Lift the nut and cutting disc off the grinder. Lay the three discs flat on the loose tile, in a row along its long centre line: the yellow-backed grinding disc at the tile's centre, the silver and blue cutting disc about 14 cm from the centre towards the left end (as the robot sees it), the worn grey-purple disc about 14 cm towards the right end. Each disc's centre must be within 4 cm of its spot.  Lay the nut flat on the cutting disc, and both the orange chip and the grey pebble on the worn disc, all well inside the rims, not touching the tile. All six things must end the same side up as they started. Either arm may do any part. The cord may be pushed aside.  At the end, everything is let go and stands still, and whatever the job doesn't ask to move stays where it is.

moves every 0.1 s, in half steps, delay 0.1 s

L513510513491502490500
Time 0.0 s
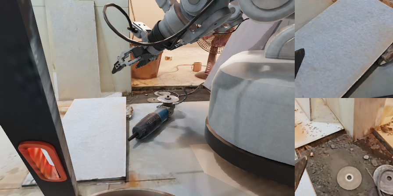C521 R527526490423555531536497593102e668454441 L480533392436560548560500580101e596454306

L525520527485504483500
L530514544483504479500
L535518548481504477500e450548509
L533516554481506477500e395552476
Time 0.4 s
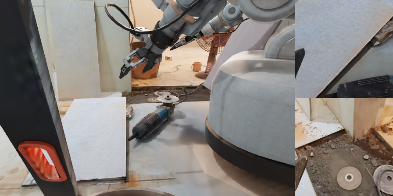C521 R527526490423555531536497593102e668454441 L487538396446574540561501579101e590459306

L535520554479508475500
L535520556479508477500
L544532544470510472500e197528485
L552540539466512468500e232528537
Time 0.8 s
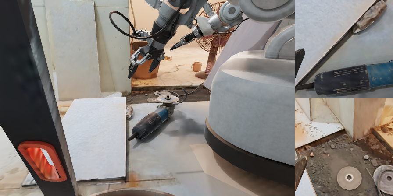C521 R527526490423555531536497593102e668454441 L493541407460585533562499579101e558467300

L546540536464514470500e278528576
L540536538464512472500e325530600
L528530543471510476500e374528611
L525526549477508477500
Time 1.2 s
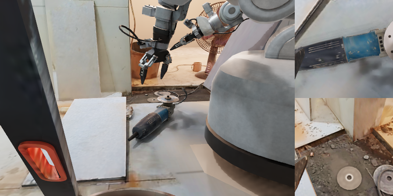C521 R527526490423555531536497593102e668454441 L504549414483597515567501574101e520473312

L528530543477506477500
L530532544477506475500e394488610
L528532539475506475500e376462615
L516538539481506489500
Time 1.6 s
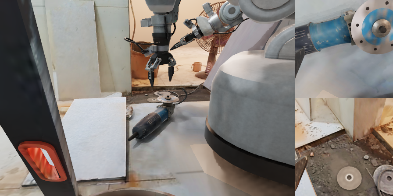C521 R527526490423555531536497593102e668454441 L513554423504600499570498571101e504475333

L526546545490502497500
L538544530e489502555
L529534522e478490541
L507518510
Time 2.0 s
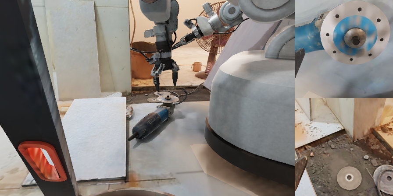C521 R527526490423555531536497593102e668454441 L519562431508599492571500571101e497474348

L502506504
hold
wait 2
L500516496
L502532492
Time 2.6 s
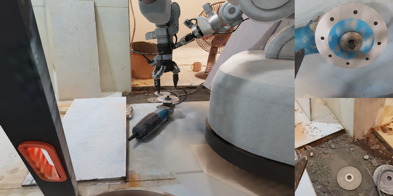C521 R527526490423555531536497593102e668454441 L519564432507599492571500570101e495473351

L505534488e480486505
L505528490e471478512
L494522494
L496522496
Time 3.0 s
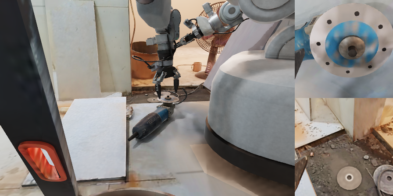C521 R527526490423555531536497593102e668454441 L520569431508599492571500570101e492471352

L500514498e485488511
L504504500e484486509
L498500500500502502494
L502500500500500500494
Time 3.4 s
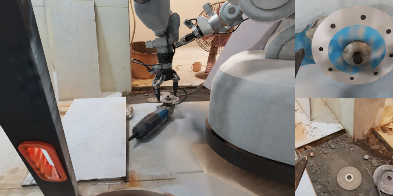C521 R527526490423555531536497593102e668454441 L520572430507599492571501570101e490470354

L504500500500500500487
L504500502500500500487
L504498502502500500487
L504498502500500500487
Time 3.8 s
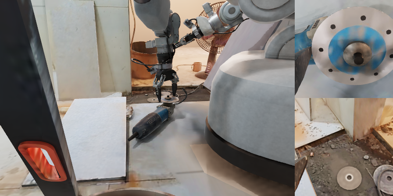C521 R527526490423555531536497593102e668454441 L519572431507599492571501570087e490470354

L502500500500500498487
L504500500500500498487
L504500500500500500494
L502500498500500500494
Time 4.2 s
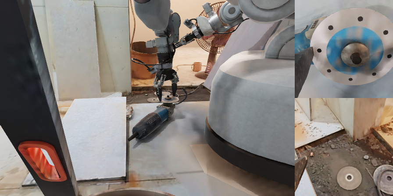C521 R527526490423555531536497593102e668454441 L520572431507599492571501570084e490470354

L502500498500500500494
L502500498500500500504
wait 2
L502488500
L502474500
L500466502e466470510
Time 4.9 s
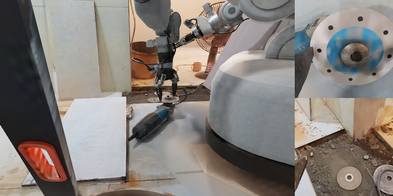C521 R527526490423555531536497593102e668454441 L520570430506599492571501570084e490469354

L500464502e457460514
L492468492
L487470489
L470486470e465458478
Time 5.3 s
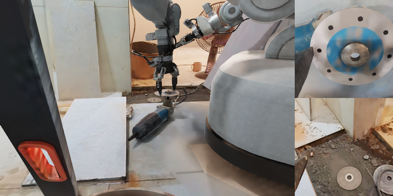C521 R527526490423555531536497593102e668454441 L519564430507599492571501570084e484463354

L456496458e460450466
L432506438500500502500
L432510432502502500500
L428510426
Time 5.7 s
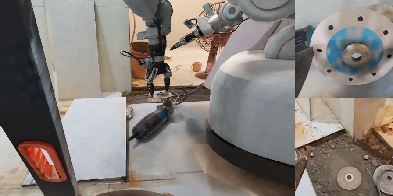C521 R527526490423555531536497593102e668454441 L510564420507600493571500570084e478455345

L428510428502500500500
L428510428e483446443
L430510426e483444449
L424510428502500502500
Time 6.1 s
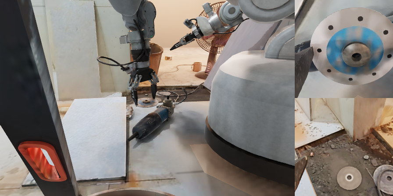C521 R527526490423555531536497593102e668454441 L496566405508600495571498570084e476447332

L422512426
L424514422
L424512426e492452468
L424512424500498502500e489450475
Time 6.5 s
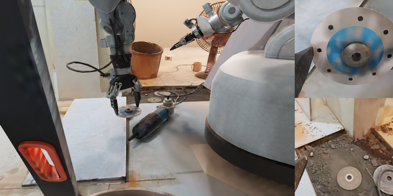C521 R527526490423555531536497593102e668454441 L481569391508600496572497570084e476439321

L420512422
L422516420500498502500
L424518424
L434526433e490478501
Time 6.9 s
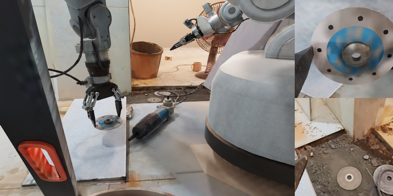C521 R527526490423555531536497593102e668454441 L467572376507600498572496570084e475432317

L445532445500498502500e485482515
L454536456
L460538460
L468540472
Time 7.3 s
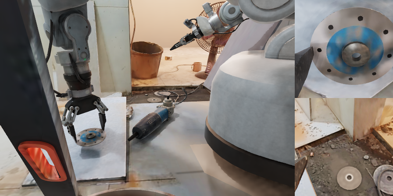C521 R527526490423555531536497593102e668454441 L457578366507600498571496570084e473430318

L477540475500500500500e488510531
L485524485e489502523
L489506491
L494498500
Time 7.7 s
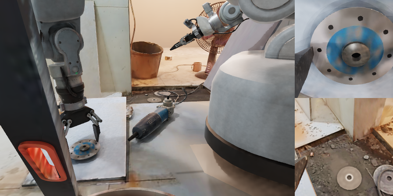C521 R527526490423555531536497593102e668454441 L454584362507600498571496570084e472432322

L496498502
L496498502
L498498502
L498500502
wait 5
L498502502
L498504502
L500506502
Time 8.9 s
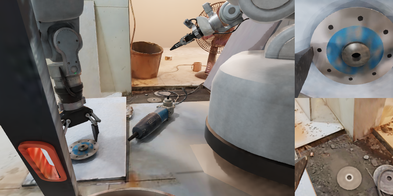C521 R527526490423555531536497593102e668454441 L453584362507600499571496570084e472432322

L502508500e489494519
L504508500e487492523
L498506498
L496504498
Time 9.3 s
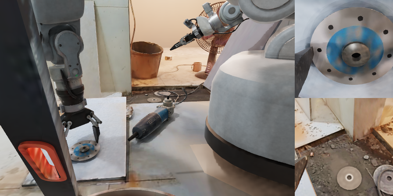C521 R527526490423555531536497593102e668454441 L454586362507600499571496570084e471431325

L500506500
L502508500
L504508500e489496521
L500500500
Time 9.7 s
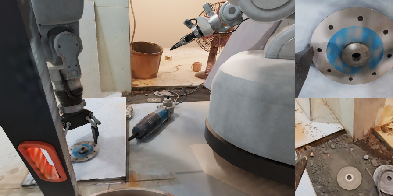C521 R527526490423555531536497593102e668454441 L453586362507600499571496570084e470431326

L500500500500500500500
L502498500
L502498500
L502500500500500500518
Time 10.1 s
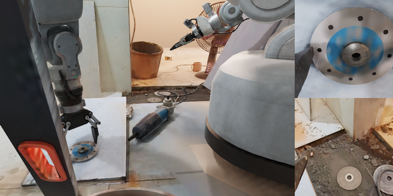C521 R527526490423555531536497593102e668454441 L453586362507600499571496571084e469430328

L500500500500500500518
L500500500500500500514
hold
hold
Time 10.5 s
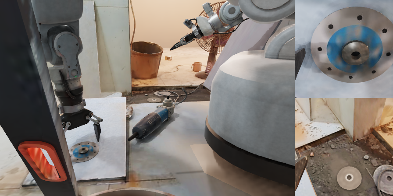C521 R527526490423555531536497593102e668454441 L453586362507600499571496571100e469430328

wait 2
L500482498
L500466498
L502446500
L510434501
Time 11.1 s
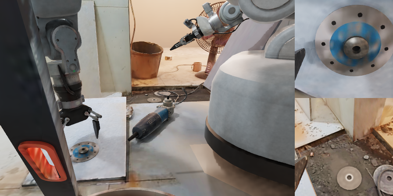C521 R527526490423555531536497593102e668454441 L453582362506600498571497571101e469427325

L512430503
L516434503e501444476
L514448503e497450488
L510460501
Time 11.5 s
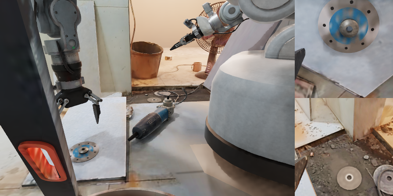C521 R527526490423555531536497593102e668454441 L454569362507600499571496571101e470417319

L508478500
L506492500
hold
hold
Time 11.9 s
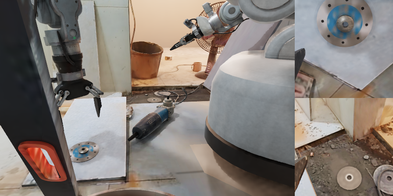C521 R527526490423555531536497593102e668455441 L455565362507600499571496570101e470414318

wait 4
R498506504e496504500
R491522517504496500500e486518501
R484544533510492499500e472536502
R479568551512490499500e458552504
R477590559512486497500e442564507
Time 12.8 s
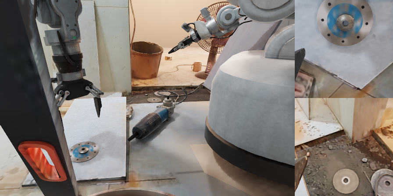C521 R524531493421554530531493595102e664459441 L455565362507600499571496571101e470414318

R475608563512484493500e428570510
R475622561508482492500e417574515
R475628553504480492500e407572519
R478632541499478488500e401568521
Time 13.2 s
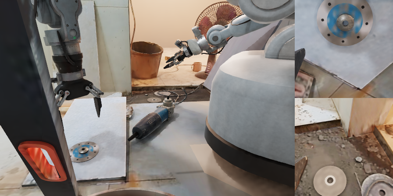C521 R518552504419554522516485597102e649473444 L455565362507600499571496571101e470414318

R479632521493478486500e397560522
R478620501487478489500e397552524
R477608481485478491500e401542523
R478590469483480491500e409532521
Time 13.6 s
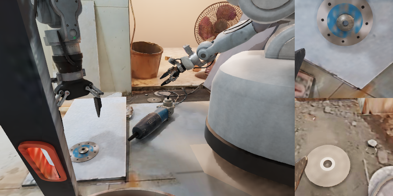C521 R513576505421561505497489599102e630484448 L455565362507600499571496571101e470414318

R480570461484482493500e423522518
R484548467488486497500e441514515
R491530478492492498500e464508510
R498514492e484504505
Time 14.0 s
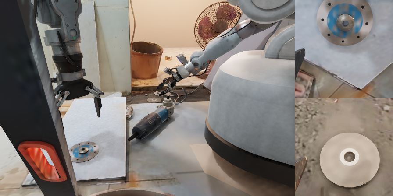C521 R509589498424564489484498599102e616488451 L455565362507600499571496571101e470414318

hold
hold
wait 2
R496508498500500500494
R494518496500500500494
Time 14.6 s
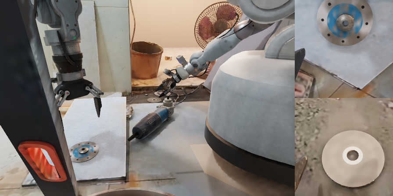C521 R509590498424564488484499599101e615489452 L455565362507600499571496571101e470414318

R494520496500500500489e504498528
R496518496498500498492e510496534
R502520496500498498495
R498518496
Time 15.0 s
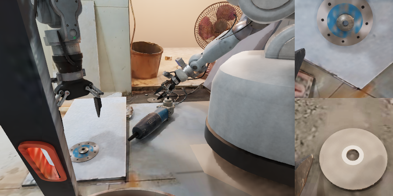C521 R508593497424564488484499599091e615488456 L455565362507600499571496571101e470414318

R500512496
R500510498e509496524
R500514500e508494532
R504516498
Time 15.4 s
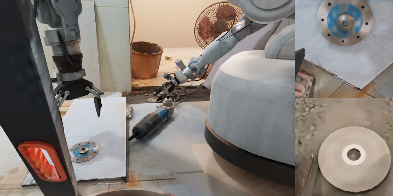C521 R507595497424564488485499599090e614488458 L455565362507600499571496571101e470414318

R502512496
R500508498
R500508500
R500510500
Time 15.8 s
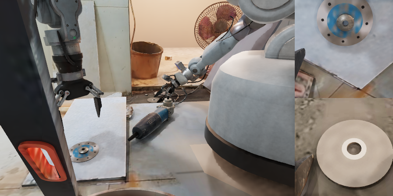C521 R508598497424564488484499599090e614488461 L455565362507600499571496571101e470414318

R502510498
R504512498500500498494
R506512496500500498494
R508512496500500496494
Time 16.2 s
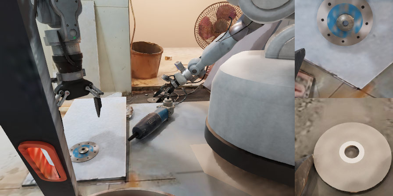C521 R506598498423563488484499599088e613488461 L455565362507600499571496571101e470414318

R510510495500500496487
R510510495500500496494
R512510497500500496487
R512512497500500496487
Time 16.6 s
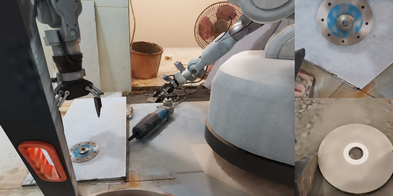C521 R506597497423563488484499599080e612488461 L455565362507600499571496571101e470414318

R512512497500500496494
R512512495500500496494
R512512495500500496494
R512510497500500496504
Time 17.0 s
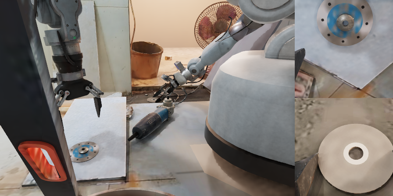C521 R506597497423563488484499599080e612488461 L455565362507600499571496571101e470414318

R512510497
R512508495
R500500500500500500500
hold
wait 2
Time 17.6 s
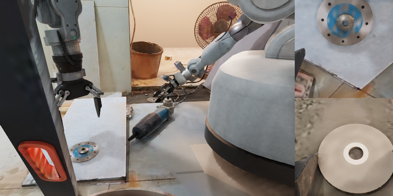C521 R506597497423563488484499599080e613488461 L455565362507600499571496571101e470414318

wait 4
R498482498
R494462496
R471446484
R451442475e522496495
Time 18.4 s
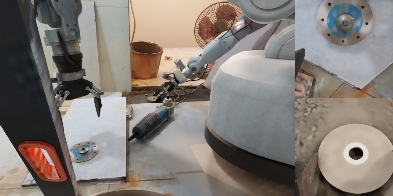C521 R506594496424564488484500599080e615488460 L455565362507600499571496571101e470414318

R430438458e514498495
R425440448
R421438444
R425440448
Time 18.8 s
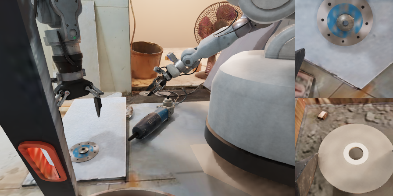C521 R494584488424564488484500599080e617488458 L455565362507600499571496571101e470414318

R442452463e501498514
R455462474e506496528
R479480489
R490486493
